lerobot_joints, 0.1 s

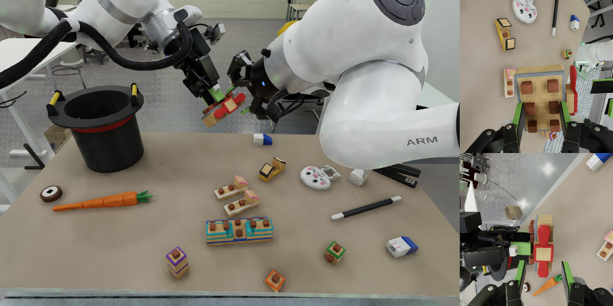R joints 46 -22 -6 -140 -34 166 113, 441 -19 311, 64 40 -66, -37 -59 -72, 46. L joints -13 17 -7 -86 -40 91 40, 509 35 272, -37 -58 -73, -64 -41 65, 46. Camera -64 7 562, 78 -1 -62, -1 -100 1
{"right_j1.pos": 46.2, "right_j2.pos": -22.1, "right_j3.pos": -5.8, "right_j4.pos": -140.4, "right_j5.pos": -34.1, "right_j6.pos": 165.7, "right_j7.pos": 112.6, "right_grip.pos": 56, "left_j1.pos": -13.3, "left_j2.pos": 16.5, "left_j3.pos": -6.8, "left_j4.pos": -86.3, "left_j5.pos": -39.8, "left_j6.pos": 91.4, "left_j7.pos": 40.2, "left_grip.pos": 55}

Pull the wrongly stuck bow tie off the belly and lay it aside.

{"right_j1.pos": 45.8, "right_j2.pos": -21.1, "right_j3.pos": -5.8, "right_j4.pos": -140.1, "right_j5.pos": -34.6, "right_j6.pos": 166.4, "right_j7.pos": 113.0, "right_grip.pos": 55, "left_j1.pos": -13.3, "left_j2.pos": 16.6, "left_j3.pos": -6.8, "left_j4.pos": -86.3, "left_j5.pos": -39.8, "left_j6.pos": 91.4, "left_j7.pos": 40.2, "left_grip.pos": 6}
